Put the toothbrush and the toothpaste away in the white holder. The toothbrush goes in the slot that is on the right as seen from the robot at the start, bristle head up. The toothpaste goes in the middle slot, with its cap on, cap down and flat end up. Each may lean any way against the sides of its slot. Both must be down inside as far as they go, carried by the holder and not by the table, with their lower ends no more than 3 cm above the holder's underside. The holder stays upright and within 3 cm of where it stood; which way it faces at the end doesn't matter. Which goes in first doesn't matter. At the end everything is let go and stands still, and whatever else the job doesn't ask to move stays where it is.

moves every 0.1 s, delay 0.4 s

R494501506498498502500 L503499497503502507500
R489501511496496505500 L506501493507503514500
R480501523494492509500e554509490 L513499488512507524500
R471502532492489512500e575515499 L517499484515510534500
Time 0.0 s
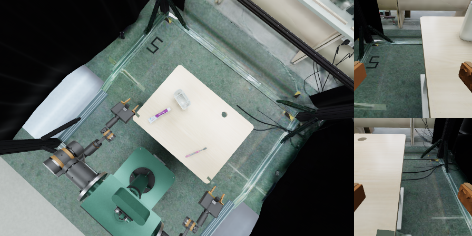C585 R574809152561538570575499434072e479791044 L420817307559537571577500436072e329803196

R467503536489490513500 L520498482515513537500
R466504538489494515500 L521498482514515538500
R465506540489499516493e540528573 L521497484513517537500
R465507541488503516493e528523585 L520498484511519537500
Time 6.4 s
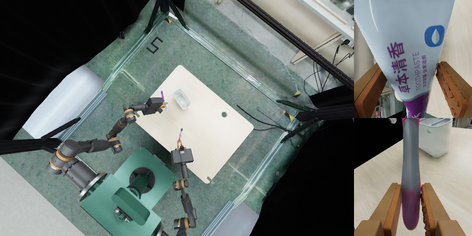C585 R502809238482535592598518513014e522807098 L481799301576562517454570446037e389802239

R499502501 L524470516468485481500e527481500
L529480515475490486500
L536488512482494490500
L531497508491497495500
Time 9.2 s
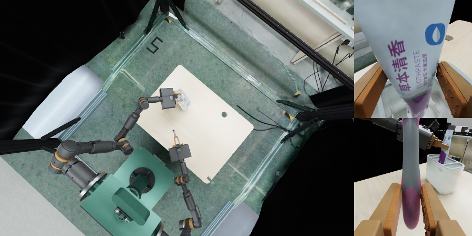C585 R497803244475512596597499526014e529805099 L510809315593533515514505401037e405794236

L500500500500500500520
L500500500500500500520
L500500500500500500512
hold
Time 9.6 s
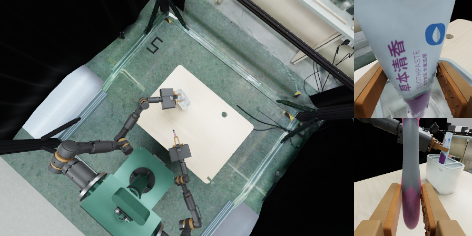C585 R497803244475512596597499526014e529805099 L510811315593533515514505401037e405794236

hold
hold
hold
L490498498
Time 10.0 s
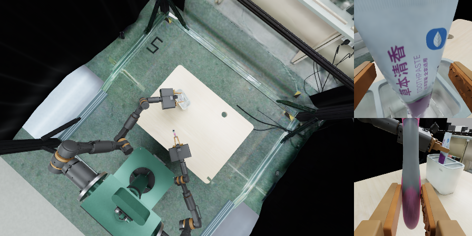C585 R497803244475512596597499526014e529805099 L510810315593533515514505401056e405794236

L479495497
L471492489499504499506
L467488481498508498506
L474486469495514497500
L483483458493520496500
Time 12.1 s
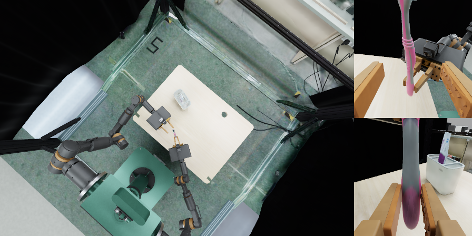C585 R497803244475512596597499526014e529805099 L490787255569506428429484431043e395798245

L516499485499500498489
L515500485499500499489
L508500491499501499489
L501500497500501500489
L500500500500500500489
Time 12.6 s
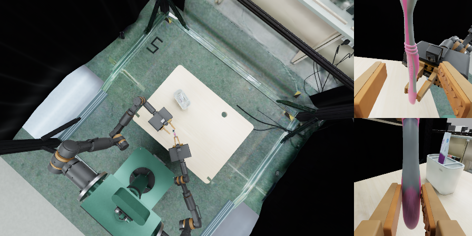C585 R497803244475512596597499526014e529805099 L493787252570504428430484431037e396797244

L500500500500500500489
L500500500500500500491
L500500500500500500493
L500500500500500500494
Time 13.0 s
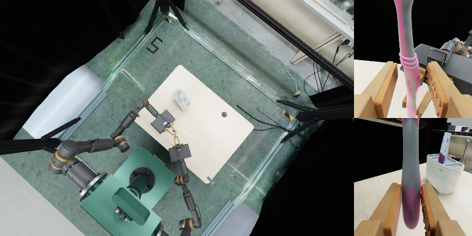C585 R497803244475512596597499526014e529805099 L496787249569502428429484431020e398797241

L501500500500500500494
L500500500500500500495
L500500500500500500505
hold
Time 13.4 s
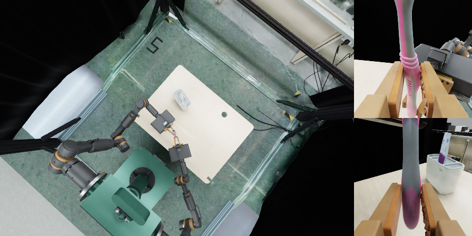C585 R497803244475512596597499526014e529805099 L496787249569502428429484431011e398797241

hold
hold
hold
R501500500500500500520
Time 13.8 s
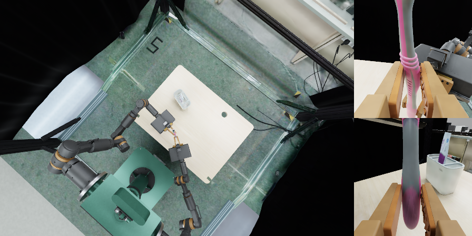C585 R497803244475512596597499526014e529805099 L496787249569502428429484431011e398797241

R500500500500500500520
R500500500500500500512
hold
hold
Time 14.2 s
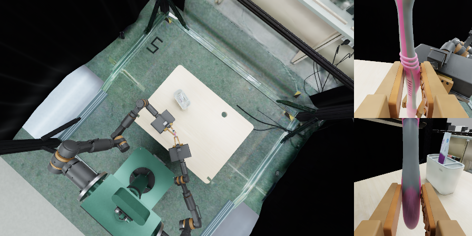C585 R497803244475512596597499526018e529805099 L496787249569502428429484431011e398797241

hold
hold
hold
hold
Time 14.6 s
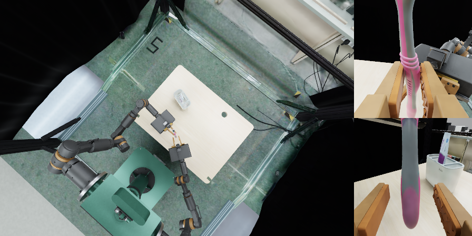C585 R498803244475512596597499526033e530805098 L496787249569502428429484431011e398797241

R503499488
R506497476
R511498460500500500506 L501494506501496501500
R514498448500500500506 L503488511502492502500
R512501456499500500506 L505478519503486504500
R509501469 L507471527503480505500
R505501484 L508468530504478505500
R501501496 L508468531504477505500
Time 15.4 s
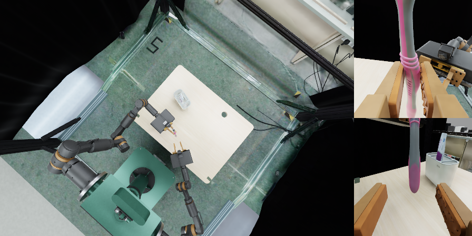C585 R501802231474512596597499526038e533805087 L497785251572504431432484428011e398797240

L508475532504476505500
L509483532504476505500
L509496533504475505500
L508507533504475505500
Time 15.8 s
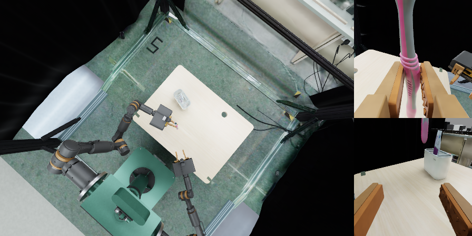C585 R504803220474513596597499526043e536803074 L500773264589514457459484410011e400798235

L508519531503476505500e506498466
L508528530503477504500e504497463
L508535529503478504500
L509537529503478504500
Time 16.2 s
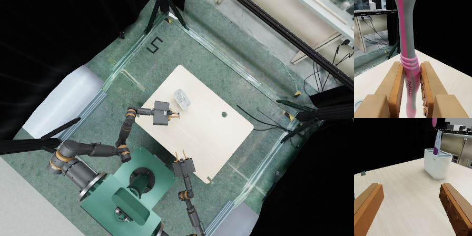C585 R504803220474513596597499526043e536803074 L504768280597524496499489401011e406795224

L518533527502483503500
L526527525501488502500
L524516519500494502500
L520508511e505499519
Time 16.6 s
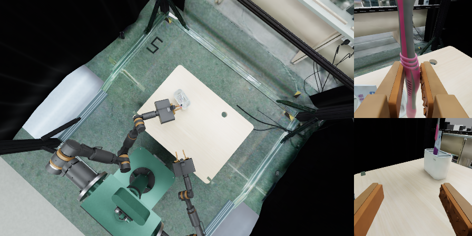C585 R504803220474513596597499526043e536803074 L507780295590528533536496407011e410793210

L510501507e499503514
L502500502
hold
hold
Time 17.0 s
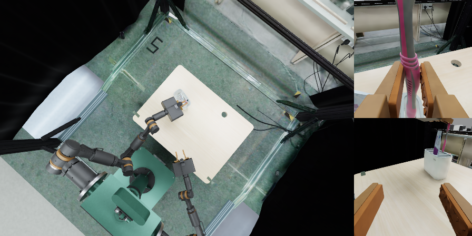C585 R504803220474513596597499526043e536803074 L517790304583531546549497413011e416787206

hold
L499507498499500499500
L499514496498499499500
L499521497
L499524499
L499533500
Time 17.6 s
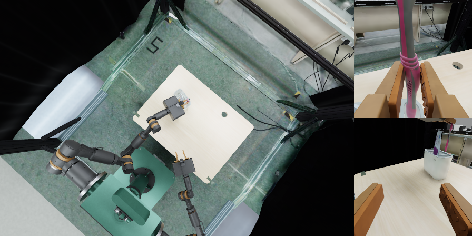C585 R504803220474513596597499526043e536803074 L518790305583531546549497413011e416788209

L500541500
L499538500
L499532500e488510508
L499523500
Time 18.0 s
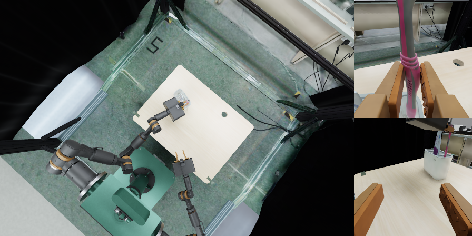C585 R504803220474513596597499526043e536803075 L518799304583530547550496414011e413790208

L499516500
L500507500
hold
hold
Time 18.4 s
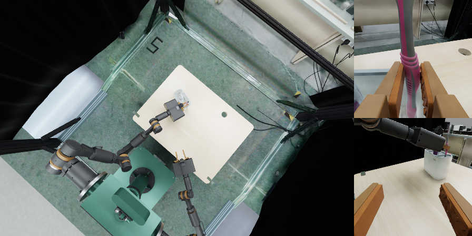C585 R504803220474513596597499526043e536803074 L518814304583531547550496414011e409794211

hold
L500500500499500500523
L500500500500500500523
L500500500500500500515
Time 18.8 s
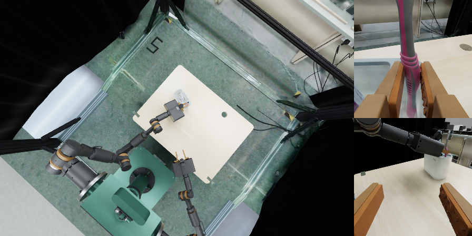C585 R504803220474513596597499526043e536803074 L518817304583531546550496413011e407795212

hold
hold
hold
hold
